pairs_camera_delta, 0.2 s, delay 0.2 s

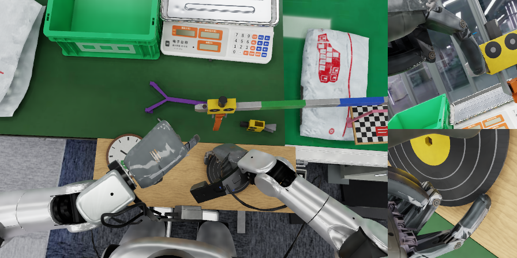R 52 119 880, -8 52 85, -40 -80 45, 51, tips 73 124 118, 69 156 133, 26 100 80, 22 99 84, 8 124 87. L -23 40 633, 33 -34 88, -67 58 47, 66, tips 47 -114 133, 25 -156 151, -11 -109 87, -17 -112 85, -26 -133 88. Camera 908, 0 -20 -98

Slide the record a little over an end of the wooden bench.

R: position x=+5 y=+1 z=+0 rotation rx=-0.2 ry=+0.3 rz=+0.2 grip=+4 thumb thumb_x=+0 thumb_y=+1 thumb_z=-1 index index_x=+0 index_y=+0 index_z=+0 ring ring_x=+0 ring_y=+0 ring_z=+0 | L: position x=+0 y=+0 z=+0 rotation rx=-0.1 ry=+0.0 rz=+0.0 grip=+4 thumb thumb_x=+0 thumb_y=+0 thumb_z=+0
